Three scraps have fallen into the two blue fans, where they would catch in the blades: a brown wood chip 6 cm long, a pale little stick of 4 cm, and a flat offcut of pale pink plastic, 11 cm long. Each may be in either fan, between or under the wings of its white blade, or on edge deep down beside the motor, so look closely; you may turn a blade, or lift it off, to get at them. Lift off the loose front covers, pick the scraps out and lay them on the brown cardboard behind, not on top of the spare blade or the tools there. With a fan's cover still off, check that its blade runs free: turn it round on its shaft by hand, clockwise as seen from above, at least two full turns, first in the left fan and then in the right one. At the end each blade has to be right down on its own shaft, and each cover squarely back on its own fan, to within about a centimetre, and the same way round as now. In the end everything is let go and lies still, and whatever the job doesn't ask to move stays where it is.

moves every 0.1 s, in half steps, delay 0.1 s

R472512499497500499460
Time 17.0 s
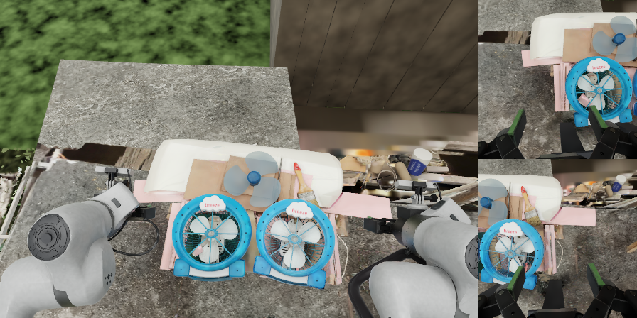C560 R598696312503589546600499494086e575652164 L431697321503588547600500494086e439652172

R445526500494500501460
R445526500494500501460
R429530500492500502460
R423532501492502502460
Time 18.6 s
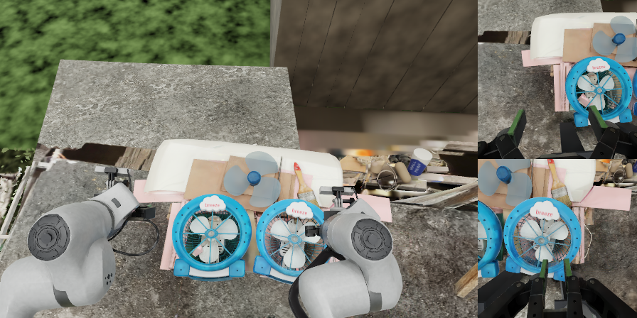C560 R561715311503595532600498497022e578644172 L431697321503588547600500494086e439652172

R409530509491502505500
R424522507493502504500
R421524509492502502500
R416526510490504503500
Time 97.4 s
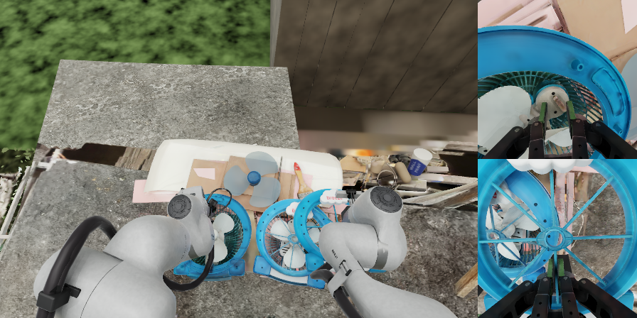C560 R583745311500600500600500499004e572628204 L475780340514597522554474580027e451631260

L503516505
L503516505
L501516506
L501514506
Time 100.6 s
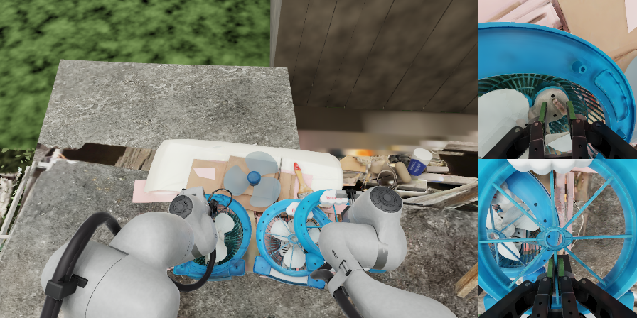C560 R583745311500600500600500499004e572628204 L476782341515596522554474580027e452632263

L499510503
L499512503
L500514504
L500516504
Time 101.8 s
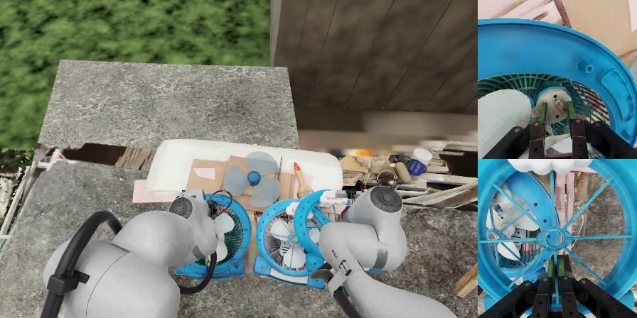C560 R583745311500600500600500499004e572628204 L475783340515596522554473580027e452633264

L505520513
L504518511
L504518511
L503516510
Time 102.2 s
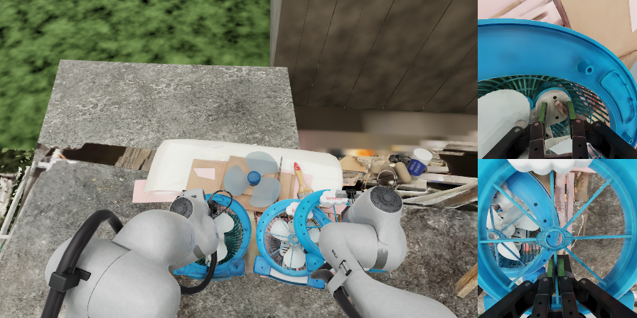C560 R583745311500600500600500499004e572628204 L476784341515596522554473580027e452633265

L503516510
L502516508
L503514505
L500500500
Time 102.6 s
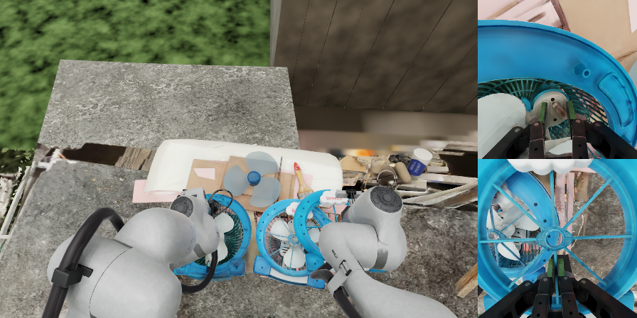C560 R583745311500600500600500499004e572628204 L476784342515596523554473580027e452633266

hold
hold
hold
L501504502500500500487
L503508501500500500487
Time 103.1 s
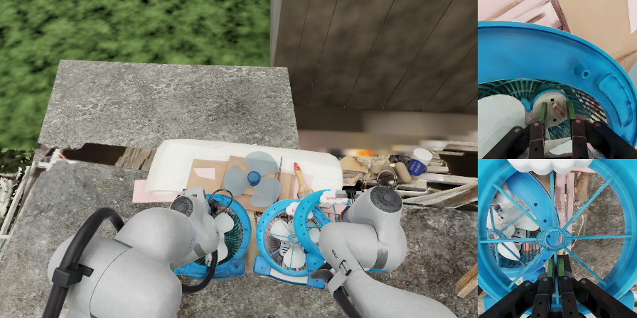C560 R583745311500600500600500499004e572628204 L476784342515596523554473580026e452633266

L503508501500500500490
L502508499
L502506499500500500486
L502506499500500500486
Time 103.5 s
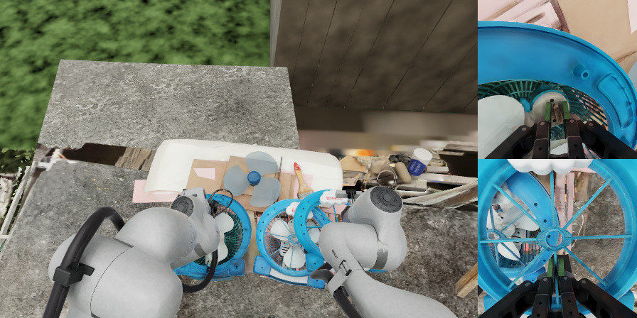C560 R583745311500600500600500499004e572628204 L476784342515596523554473580011e452634266

L502506499500500500489
L503504501500500500493
L503504501500500500493
L502504499500500500493
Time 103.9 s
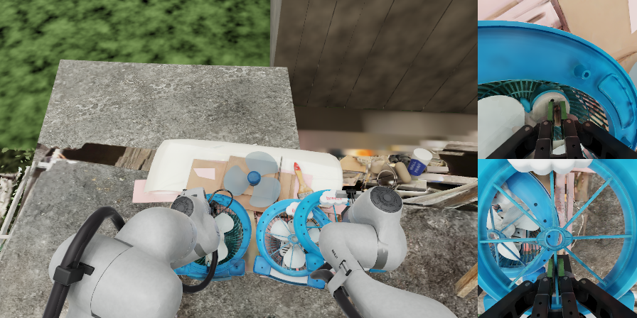C560 R583745311500600500600500499004e572628204 L476785342514596523554473580007e452634266

L502504499
L502504499
L502504499
L502504499
L502504499
L502504499
L502504499
L502504499
L502504499
L502504499
L502504499
L502504499
L494500501
L488494502
L481488503
L475482505
L471474505
L472466504
L481454499
L489446492
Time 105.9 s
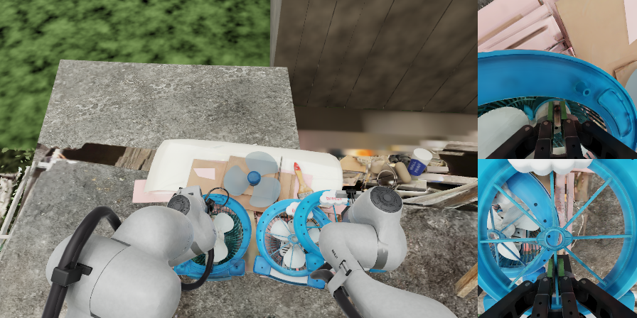C560 R583745311500600500600500499004e572628204 L472784344513596524554473580007e451633266

L495440487
L495438482
L495424482
L495414482
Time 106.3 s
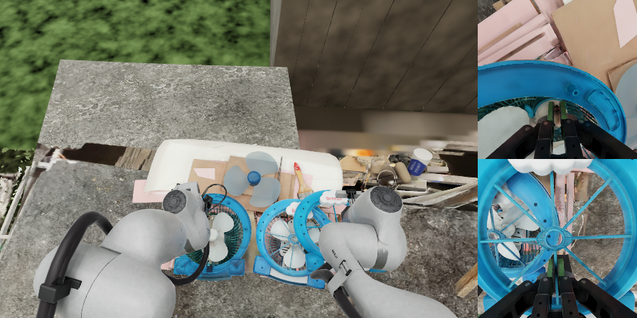C560 R583745311500600500600500499004e572628204 L470778345513596523555474579007e449631260

L498396483
L497384481
L496408477
L493438470
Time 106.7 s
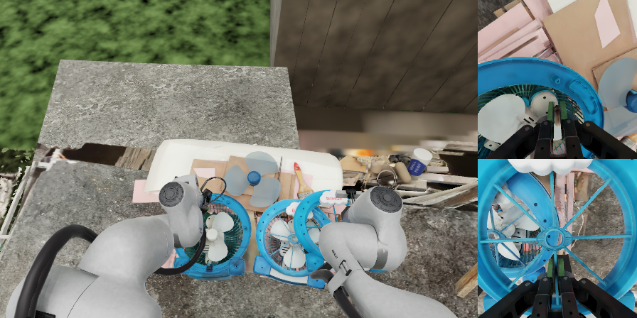C560 R583745311500600500600500499004e572628204 L471768347514596524555472579007e446628253

L489468467
L488484470
L490490474
L489488476
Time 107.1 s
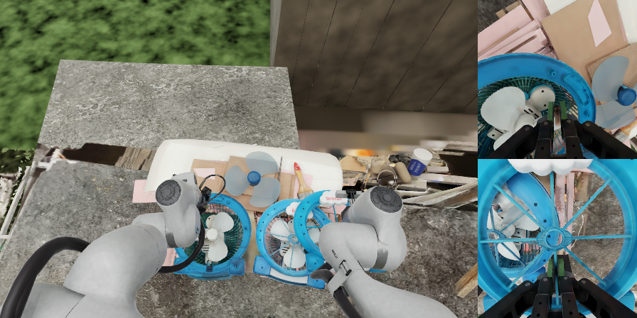C560 R583745311500600500600500499004e572628204 L471763346515596524555472579007e443627247

L492486482
L495488487
L498492492
L498496496
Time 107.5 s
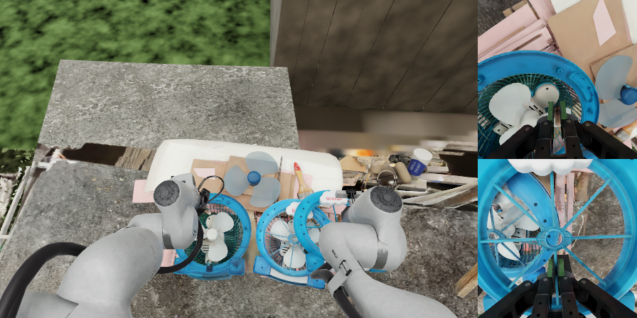C560 R583745311500600500600500499004e572628204 L470762343514596523554473580007e442626244

hold
hold
L502504504
L502504504
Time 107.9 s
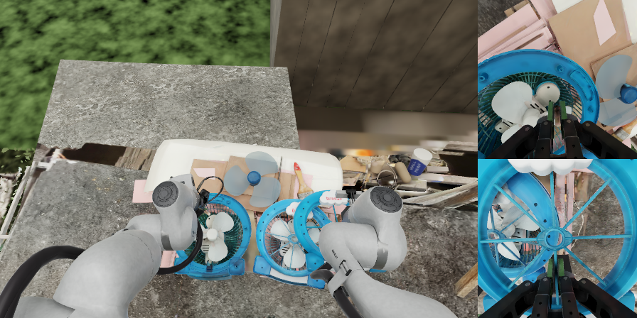C560 R583745311500600500600500499004e572628204 L469761343515596523554473580007e442626242

L502504504
L502504504
L502504504
L502504504
L502504504
L502504504
L502502504
L503500505
L501500506
L503500505
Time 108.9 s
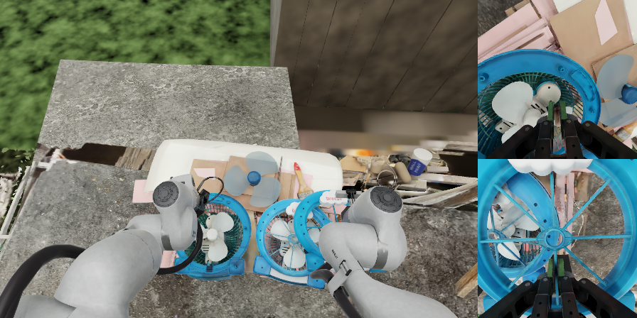C560 R583745311500600500600500499004e572628204 L469762343514596522554473580007e442626243

L502500504
hold
hold
hold
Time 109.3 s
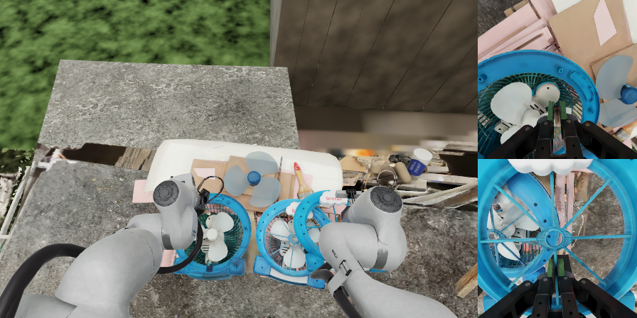C560 R583745311500600500600500499004e572628204 L470762343514596522554473580007e442626244

hold
L488500527
L475500555496500502493
L473500558
L464504572495502503493
L459506579493502504493
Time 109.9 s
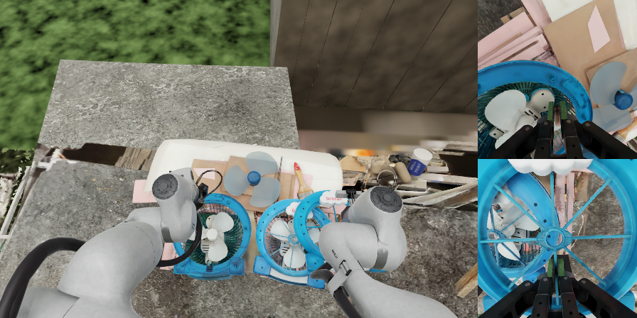C560 R583745311500600500600500499004e572628204 L468761349514596523553473581007e443627247

L456508586490504503493
L463508570490504503493
L463508573492504502493
L462508576493504504493
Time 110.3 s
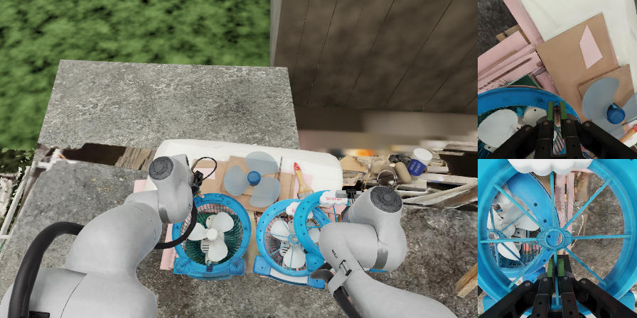C560 R583745311500600500600500499004e572628204 L463761361513597521553476581007e444629256

L459506584491504505493
L464504568492504502493
L466522567490504503493
L466538567490504503493
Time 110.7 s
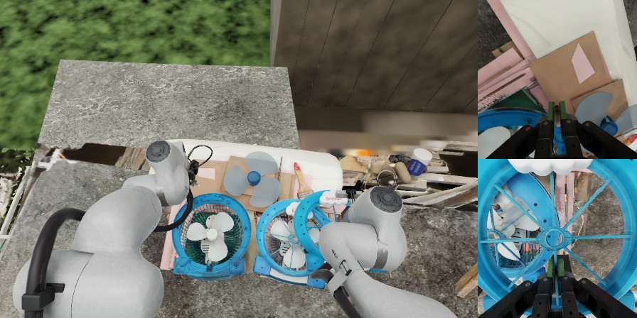C560 R583745311500600500600500499004e572628204 L458761371511598519553478582007e444632264

L464552572489504504493
L472572557489504506493
L479590541491504505493
L486596524490504503493
